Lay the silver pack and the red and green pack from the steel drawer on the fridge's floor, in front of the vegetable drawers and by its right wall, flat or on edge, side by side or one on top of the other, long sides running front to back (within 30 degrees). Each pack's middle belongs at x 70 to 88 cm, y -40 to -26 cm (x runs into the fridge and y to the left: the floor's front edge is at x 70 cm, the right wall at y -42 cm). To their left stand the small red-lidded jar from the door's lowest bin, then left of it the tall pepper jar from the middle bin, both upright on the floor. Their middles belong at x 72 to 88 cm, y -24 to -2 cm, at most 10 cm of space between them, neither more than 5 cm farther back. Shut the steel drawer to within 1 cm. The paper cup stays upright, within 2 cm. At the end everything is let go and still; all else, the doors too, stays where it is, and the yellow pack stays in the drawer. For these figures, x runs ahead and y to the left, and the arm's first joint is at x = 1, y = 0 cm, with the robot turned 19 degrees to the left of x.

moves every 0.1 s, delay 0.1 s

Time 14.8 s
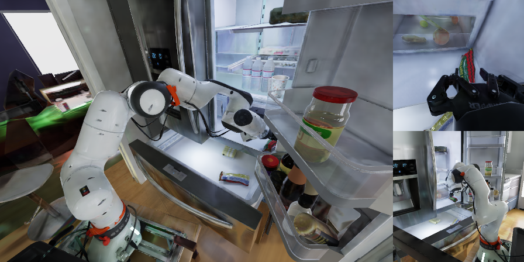C534 R587633420559568544568488428068e451544369

R421502492479480504500
R419512489478478504500
R423517487478477503500
R428518485478476503500
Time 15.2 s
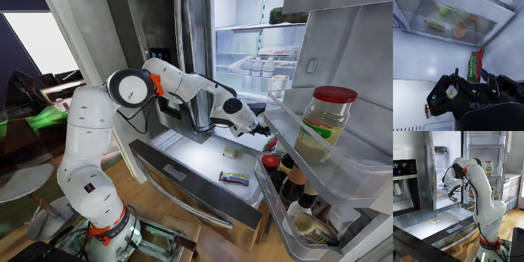C534 R570633421551576540581474448068e442535367

R436519483478474502505
R442521482479473503505
R447523481480472503505
R451526481481472504500
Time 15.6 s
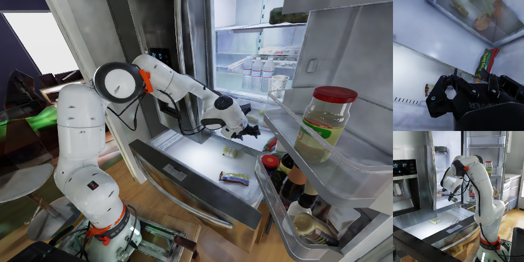C534 R557638420544583534590463476073e436530365

R456527481482471505500
R459528481482471505500
R463529481483470506500
R466530480483470506500
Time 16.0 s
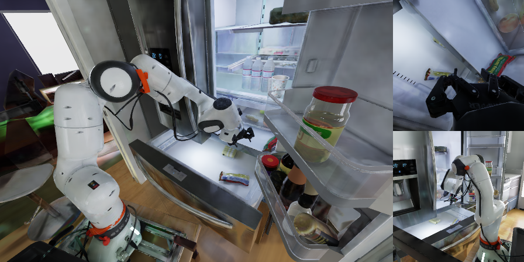C534 R550645417535589530592461508073e435529364

R470531479483470506500
R474533478483470506500
R477536478483470506500
R479539478483470506500
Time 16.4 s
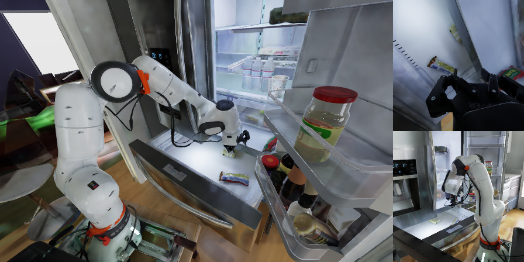C534 R545651415527593526586465537073e436530364

R481540480483469506500
R484539481483469506500
R486538482483469506500
R487538482483470506500
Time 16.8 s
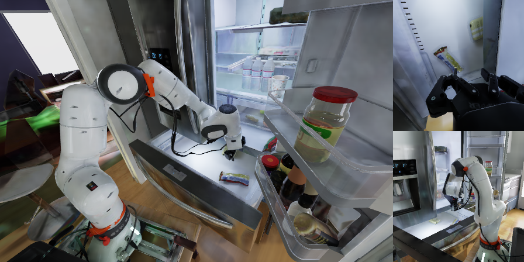C534 R541661410518597517568475569073e439533366

R488538481483470506500
R488538481483470506500
R488537480482470506505
R488537480482470506505
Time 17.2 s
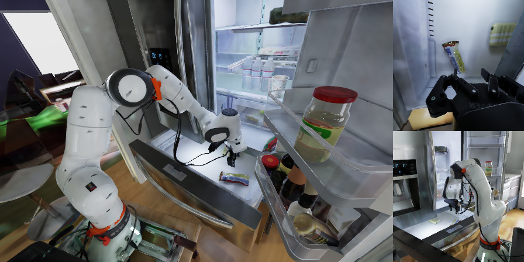C534 R539670408513599507545488589075e443537370

R490527483486479505500
R492518486491487505500
R493509487494494504500
R494504488495497504500
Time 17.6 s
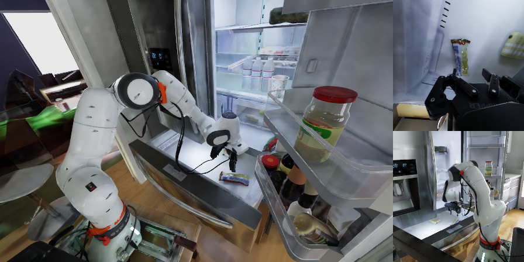C534 R539676407512599501529496596079e444540372

R493503487496498504500
R492503487496499504500
R493503488496500504500
R495502492497500502500
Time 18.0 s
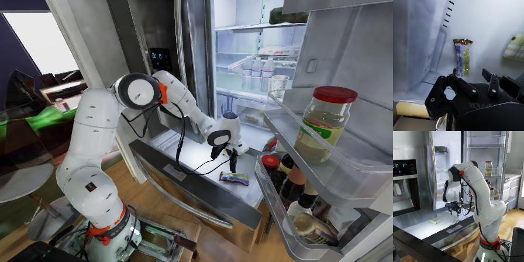C534 R538677404509600499527499596079e445541372

R497500496
hold
hold
hold
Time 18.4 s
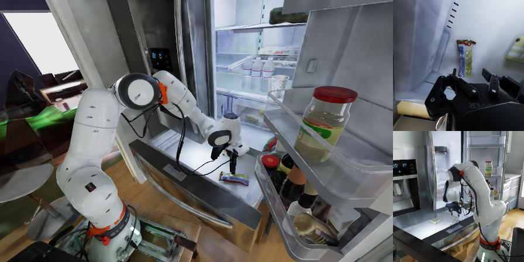C534 R537677403508600497527500596079e445541372

hold
hold
hold
hold
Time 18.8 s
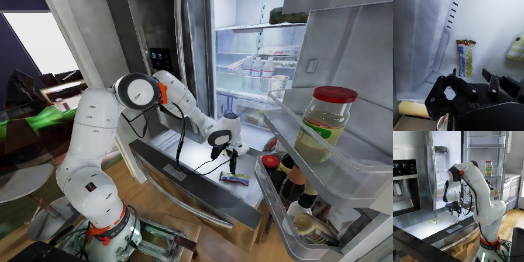C534 R537677403508600497528501596079e445541372

hold
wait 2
R500516499501499500500
R501532500501497501500
R502545500501497500500
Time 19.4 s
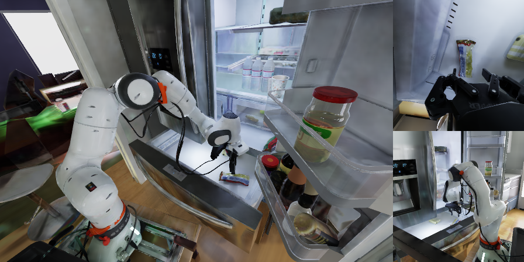C534 R536679403508600496528501596079e446542373

R505553502501496500500
R508551504502497499500
R510547506503497498500
R512538508503498498500
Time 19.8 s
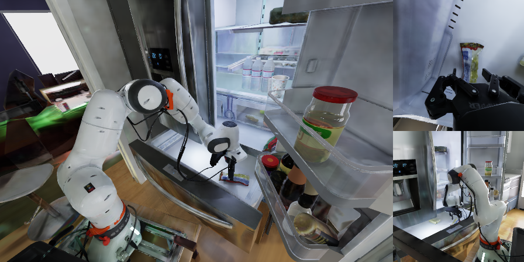C534 R535692401506600494526504597079e449548375

R512532508504498498500
R511522508504498498500
R511514508504498498500
R510509507504499498500
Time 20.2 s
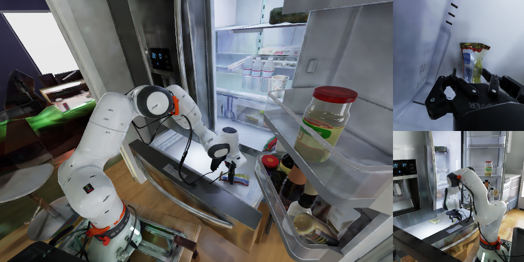C534 R535698402507600494525504597079e452552377

R510506508504499498500
R509506507504499498460
R508506507504499499460
R507506505503499499460
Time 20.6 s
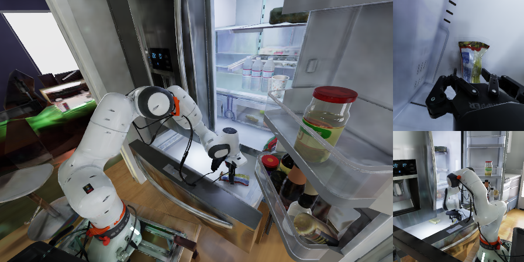C534 R536698403508600496525502597066e453553377

R505505503502499499460
R503503501501499499460
R501501501500499500460
R499500501500500500462
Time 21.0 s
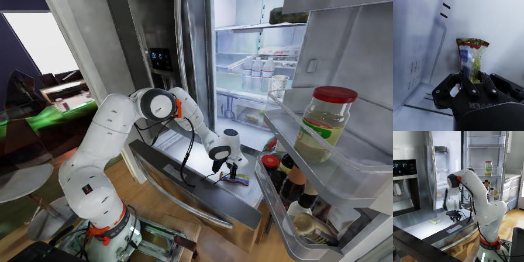C534 R538700403508600498524500597035e454554377

R498500500500500500465
R498500500500500500466
R498500500500500500466
R498500500
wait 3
R498482500
R498464500
R498444500
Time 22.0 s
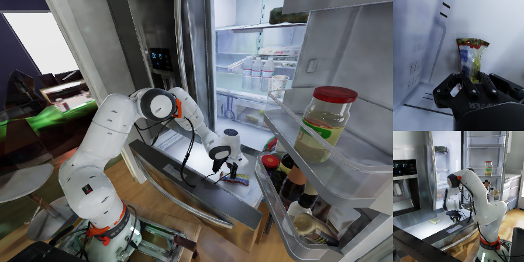C534 R538699404509600498524499597034e453553376

R497428498
R493438494
R490455491498501502490
R489474488497501503490
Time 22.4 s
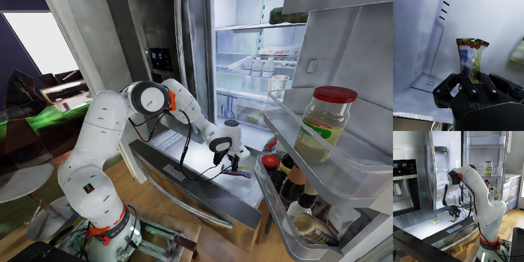C534 R540684407510599501523497597034e450547374

R489487487496501503490
R491491488496501502490
R493491489497501502490
R495490492498502501490
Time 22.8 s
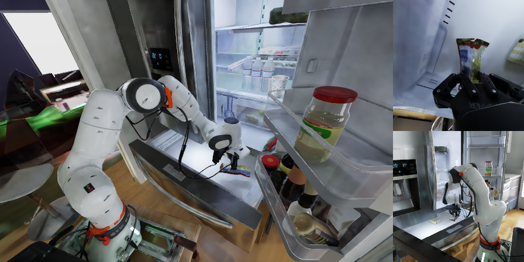C534 R539683405509600499523499597034e448544373

R496490496
R498492498
R499496500
hold
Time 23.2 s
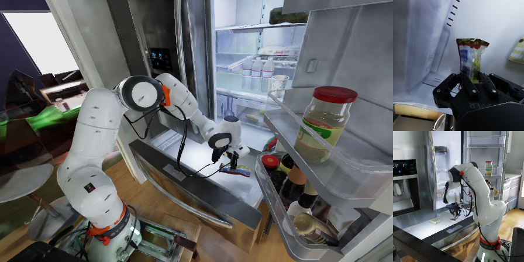C534 R538680403508600498525500597034e447542372

R501503500
R501503500
R502503501
R502502501
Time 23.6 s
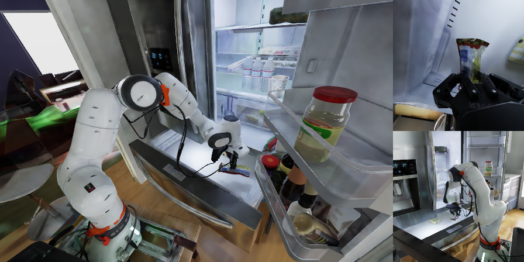C534 R537680403508600498525500597034e446542372

R502502502
R502502502
R502502502
R502502501
R503502501
R503502501
R503502501
R503501501
R503501502
R503500502
R503500502
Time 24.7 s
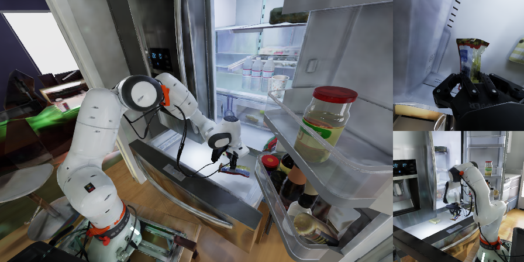C534 R537681403508600498525500597034e447542372

R502500501
hold
hold
hold
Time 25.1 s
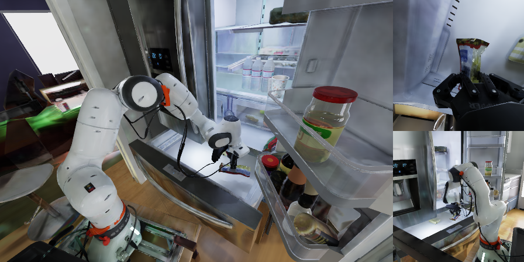C534 R538681404509600498524500597034e446541372

hold
R492483502500494499490
R485466504500489499490
R478442507500482498490
R470423508501476499490
R472410509501473499490
R476406508500472501490
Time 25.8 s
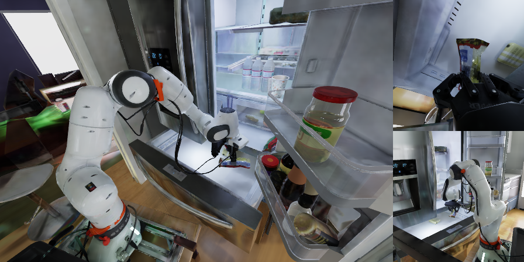C534 R537665409514599500506499600034e441535367

R497417512500470501490
R517431516500468500490
R541455522499468499490
R559474528499469499490
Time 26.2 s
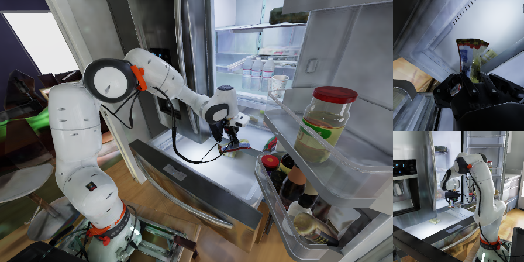C534 R541641415516599506478498597034e437529361

R570490533499470499490
R577500539499471500490
R579505541499472500490
R579505544500472500490
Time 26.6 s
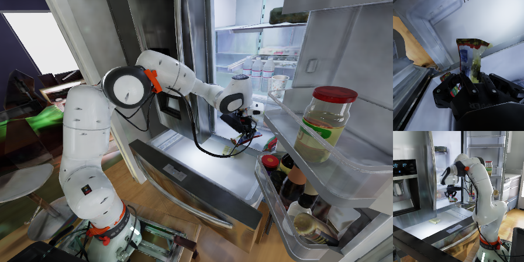C534 R561636423518598509452501588034e447538364

R567513540501476500490
R557519536502480500490
R539525529502486500490
R523530521501491501490
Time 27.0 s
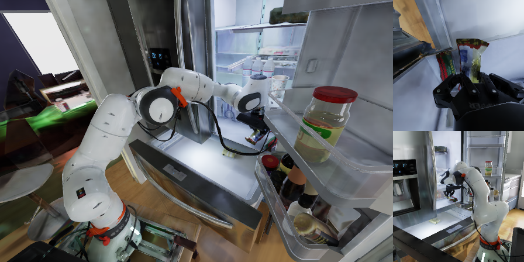C534 R578641430517598512438502578034e461554368

R510527516501494502490
R503521513501495502490
R500509511502495502490
R500501509502496502490
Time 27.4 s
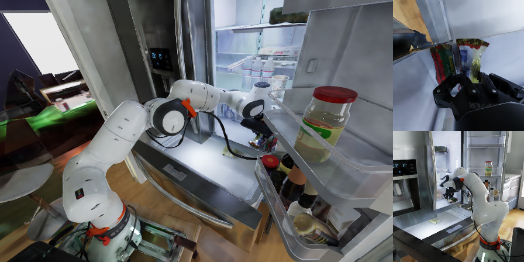C534 R581649432517598511436502577034e465563370

R498499507502496502490
R498499506501496502490
R497499506501496502490
R496499506501496502490
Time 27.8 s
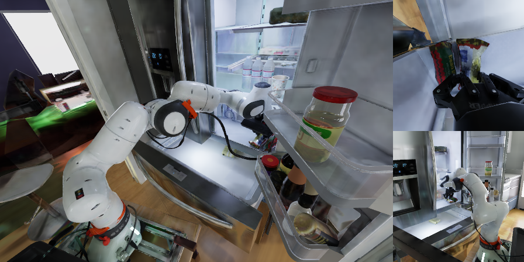C534 R582649433517598512435502576034e466564370

R497499505501497502490
R498499503
hold
hold
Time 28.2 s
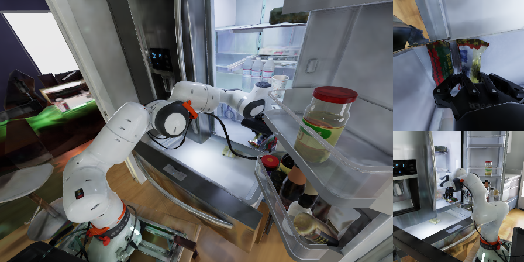C534 R581649434515598513433500574034e466565370

R500500500500500500532
R500500500500500500532
R499500500500500500532
R499500500500500500525
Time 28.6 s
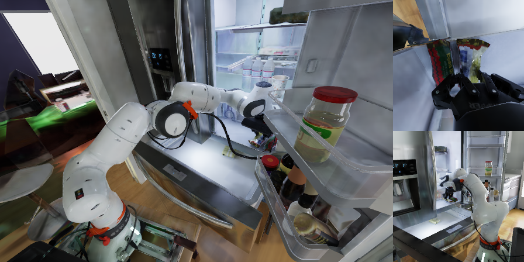C534 R581649434515598514433500574050e466565370

R495485499500500500516
R490469499500500500507
R478454492501504498500
R465443484501507497500
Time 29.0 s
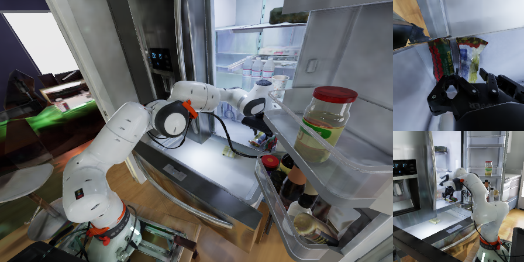C534 R581643435517597515433500574066e464561369

R450451470502512495500
R451467467502512495500
R439479453503516492500
R430486442504520490500
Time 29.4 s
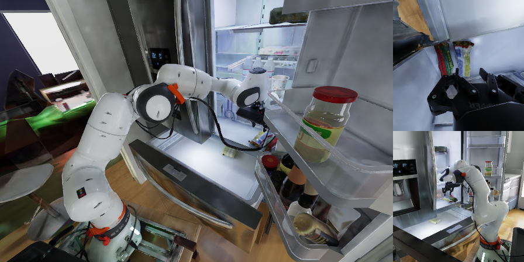C534 R574629432523596517440500580066e453544366

R420486433504523488500
R408485428505524488507
R397489425506523490507
R394495426508522492505
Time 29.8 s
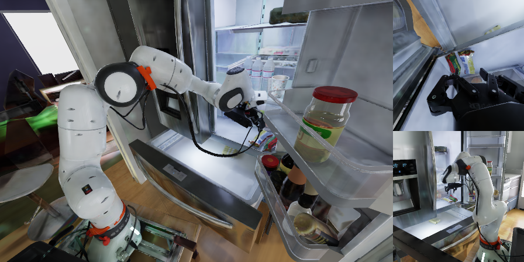C534 R562620416542590513460506591073e437527356

R412503446508515495500
R419498455510513495500
R437498471509509496500
R440495471509510494500
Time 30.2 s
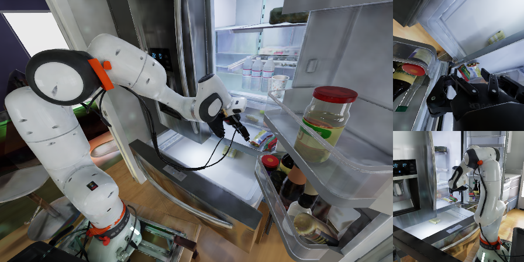C534 R544618401551586508476505597073e422517340

R438493470510511493500
R448496477509508495500
R458499487508504498500
R468503496506501500500
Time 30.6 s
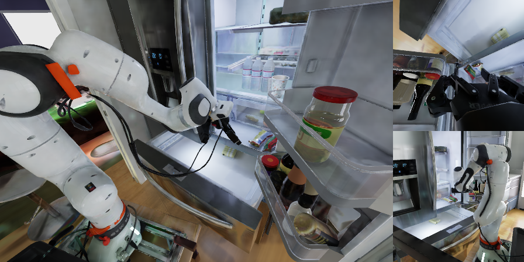C534 R535615393557582506486502599073e414514329

R476506501504500500500
R479509503503499501500
R480510503503499501500
R483508502503498501500
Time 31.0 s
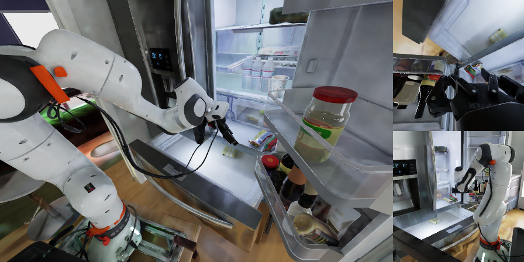C534 R532615393557582507487500599073e412514326

R488505501
R493501499
R498499499
hold
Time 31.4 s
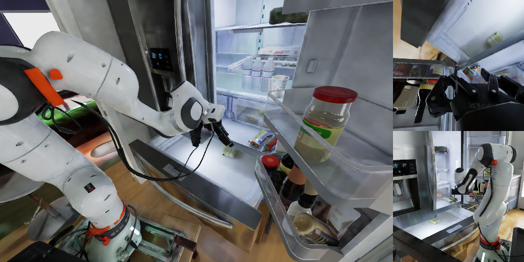C534 R528616393556582510486498599073e410514324

R502500500
R503501500
R503501500
R503501500
R502501500
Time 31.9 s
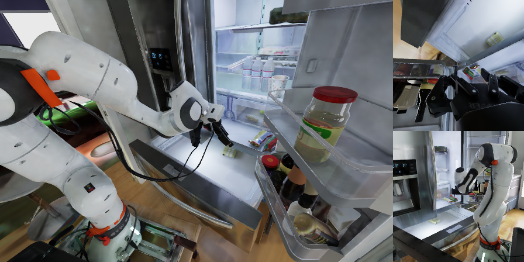C534 R528616393556582510486497599073e410514323

R502501501
R502501501
R502501501
R502501501
R502501501
R502500501
R502500501
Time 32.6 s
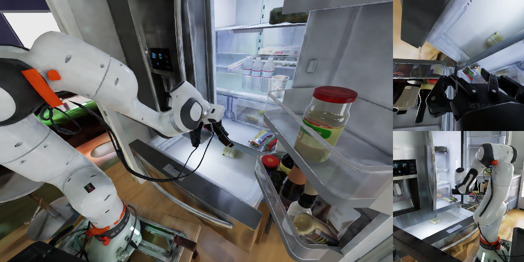C534 R528616393556582510486497599073e410514324

R502499501
R502499501
hold
R501498500e500500499
R502493498499500498500e498500495
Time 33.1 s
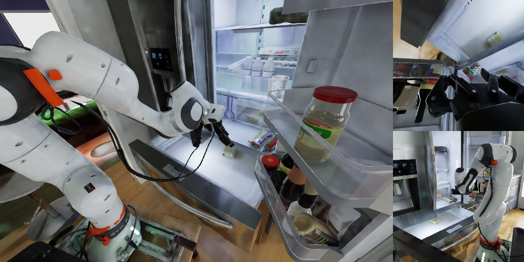C534 R529616393556582510485498599073e411514324

R503487494498500496500e496500489
R506479488498501494500e494501481
R507471482499502493500e491502471
R508464476499504491500e489504461
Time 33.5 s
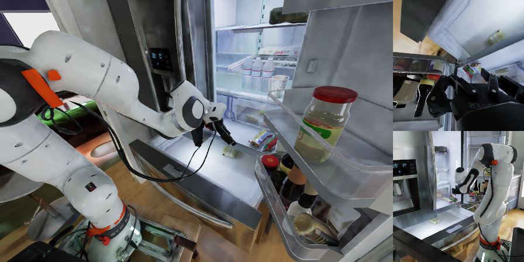C534 R532612391561579510483501598073e411514321

R509460470499505490500e490506452
R511459466500505489500e492509445
R514462463501506488500e497513440
R517467461502506488500e503518436
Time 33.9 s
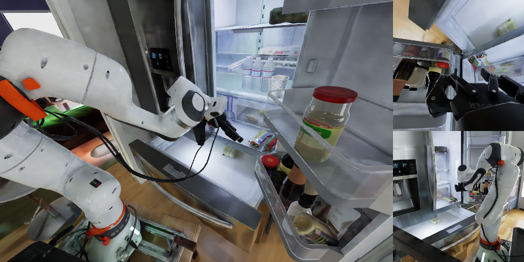C534 R538601382570571506485506599073e410516310

R519475460503507488500e509522434
R521483462504507488500e516527434
R523492465505507489500e522532436
R525502470506506490500e528536439
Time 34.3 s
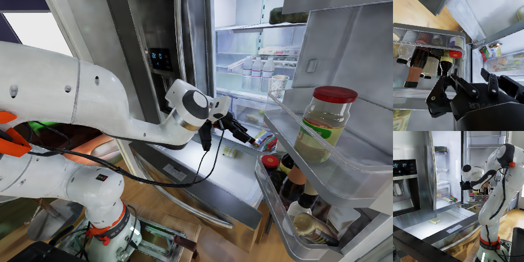C534 R547596369579561502491509599073e414521295

R525511476507505491500e533539443
R525519482508504492500e537542448
R523526489508504493500e538543454
R520529495508503494500e538543460
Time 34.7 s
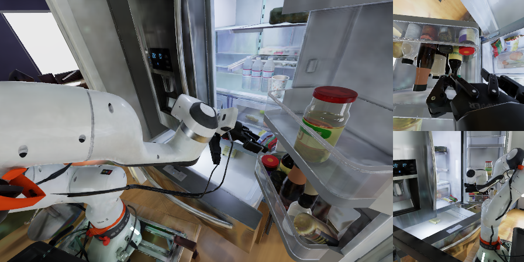C534 R556600360585553500496508600073e423529283

R516530501508502495500e536541467
R513528505508501496500e532538472
R509523507508501497500e526533478
R506516508507501498500e520526483
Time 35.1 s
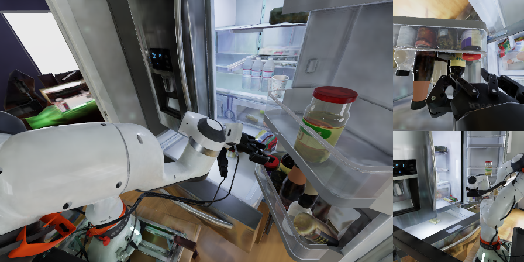C534 R561609359588548500497505600073e431537277

R502508508506501499500e513519487
R500503507505501499500
R499500507505501500500
R499500506504502500500
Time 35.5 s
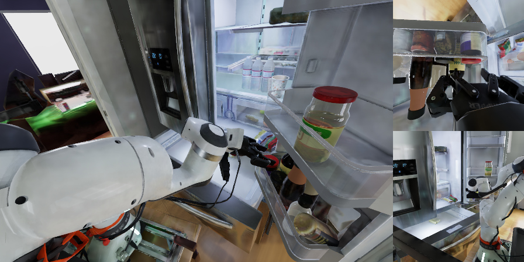C534 R562611359588547501497504600073e434541275

R499500506504502500500
R498501506504502500500
R498501505504501500500
R498501503
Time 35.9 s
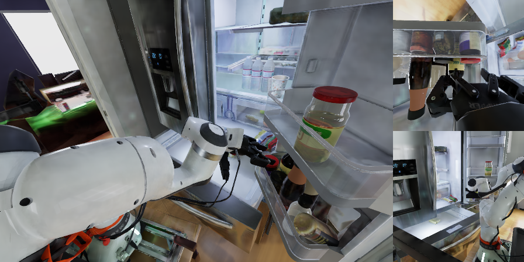C534 R562611361588547501498501600073e434541274

R498501501
R498501500
R498501499
R498502499
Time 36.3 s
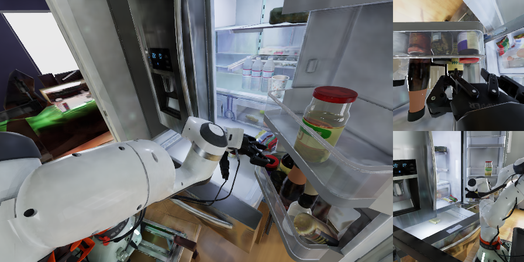C534 R562611361588547502498499600073e435543273

R498502499
R499501499
hold
hold
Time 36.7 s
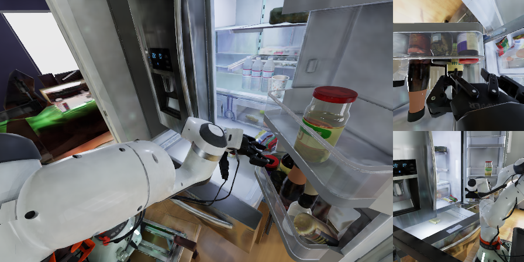C534 R561611361588547502498499600073e435543273

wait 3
R503503499
R507506500
R510508500
R512509503
R513509505
R513509506
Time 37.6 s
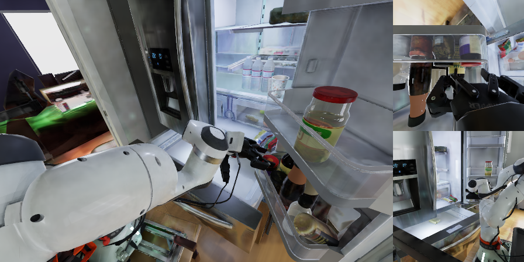C534 R563615360588547501498501600073e437544273

R512509506
R511510505
R509506504
R508503504
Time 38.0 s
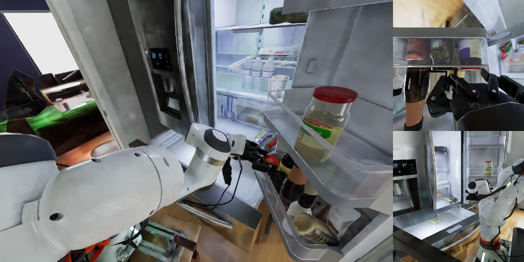C534 R564618360588547501498501600073e439545274

R507500504
R506499504
R506499504
R506499504
R505500504
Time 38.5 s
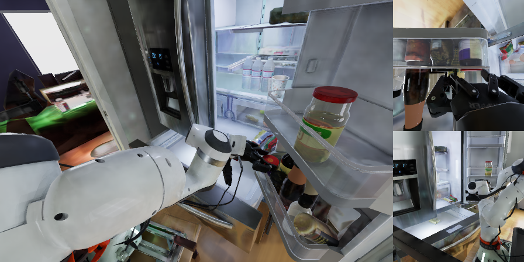C534 R565618360588547501498501600073e440545274

R504500504
R502500503
R500501502
R499501502
